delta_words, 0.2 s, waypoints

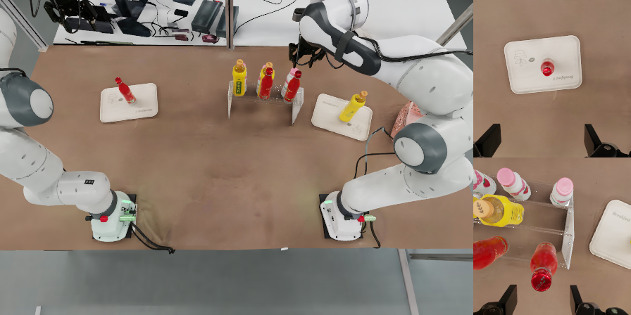R 267 745 679, 1 100 -1, 100 -1 4, 59. L -558 680 770, 5 100 -8, 100 -4 7, 87. Camera 1158, 1 93 36, 100 -2 0

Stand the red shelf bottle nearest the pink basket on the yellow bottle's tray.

R left 2 up 1 near 5 cw 1 tipleft 1 close 1
